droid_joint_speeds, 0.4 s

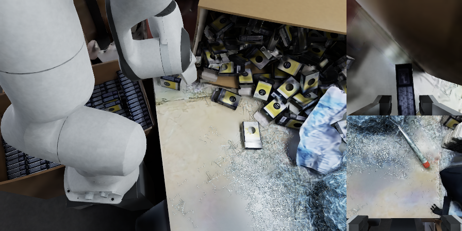R joints -1 -37 0 -160 -1 120 44, 322 -186 292, -4 -1 -100, 1 -100 1, 78. L joints 68 15 -19 -158 -37 181 106, 233 498 57, 15 7 -99, 42 -91 0, 30. Camera 153 12 749, 6 41 -91, 99 -14 0

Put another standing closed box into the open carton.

[0.00, 0.00, 0.00, 0.00, 0.00, 0.00, 0.00, 0.00, 0.02, 0.07, -0.02, 0.02, -0.01, 0.05, 0.02, 0.79]
